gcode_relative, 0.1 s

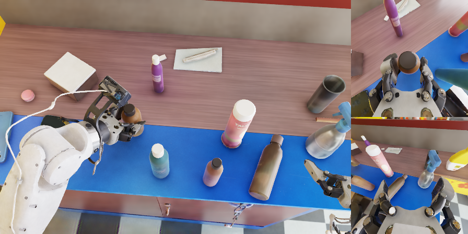R 460 -346 178, 93 27 -26, 27 -96 -1, 120. L 551 113 98, 66 -48 -58, -58 -81 0, 53. Camera 222 -26 781, 44 4 -90, 8 -100 0

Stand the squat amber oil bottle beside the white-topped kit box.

T2 G91 G1 X0.0 Y-0.1 Z-0.3 A0.0 B0.0 C0.0 S12.6
